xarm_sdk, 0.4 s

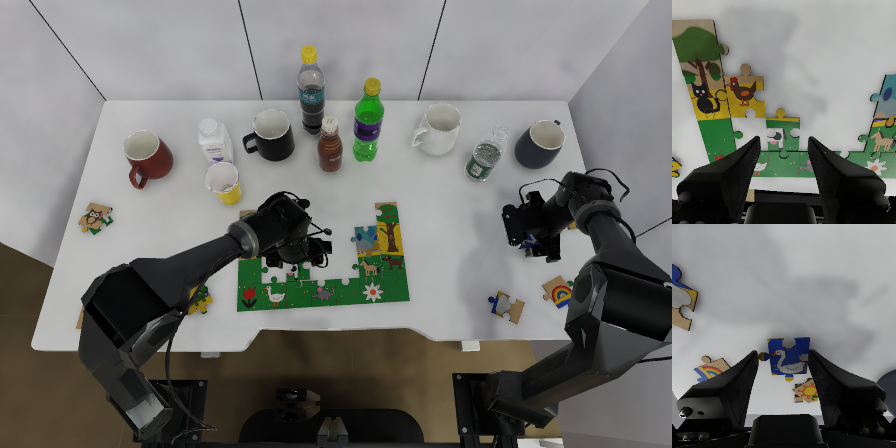R 312 -421 36, 2 -2 -100, 100 9 2, 63. L 268 65 38, 0 0 -100, 5 -100 0, 59. Camera 0 -8 850, 39 -1 -92, -1 -100 0
right.set_servo_cartesian([311.7, -421.0, 36.2, 179.1, 1.3, 95.2])
right.set_gripper_position(535)
left.set_servo_cartesian([267.7, 64.9, 37.6, 179.9, 0.1, 2.7])
left.set_gripper_position(504)

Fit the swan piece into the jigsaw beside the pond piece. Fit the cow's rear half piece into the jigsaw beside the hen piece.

right.set_servo_cartesian([311.5, -421.1, 36.1, 179.1, 1.3, 95.1])
right.set_gripper_position(488)
left.set_servo_cartesian([267.7, 64.9, 40.9, 180.0, 0.3, 2.8])
left.set_gripper_position(500)
